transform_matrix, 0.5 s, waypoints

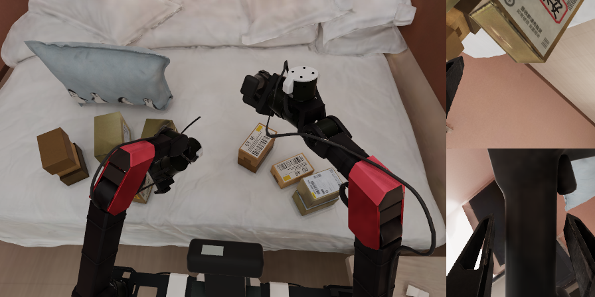R 507 -48 430, 81 51 -27, -50 37 -79, 44. L 327 273 180, 7 64 -77, -69 -52 -50, 100. Camera 3 -6 919, 52 6 -85, 8 -100 -2
right matrix: 0.304 -0.498 0.812 0.507 -0.775 0.367 0.515 -0.048 -0.554 -0.786 -0.275 0.430; gripper: 0.044
left matrix: 0.720 -0.690 0.069 0.327 -0.564 -0.524 0.638 0.273 -0.404 -0.499 -0.767 0.180; gripper: 0.100

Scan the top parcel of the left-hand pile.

right matrix: 0.305 -0.499 0.811 0.507 -0.775 0.365 0.516 -0.048 -0.554 -0.786 -0.275 0.431; gripper: 0.000
left matrix: -0.102 -0.992 0.068 0.327 -0.760 0.122 0.638 0.273 -0.642 0.013 -0.767 0.180; gripper: 0.101
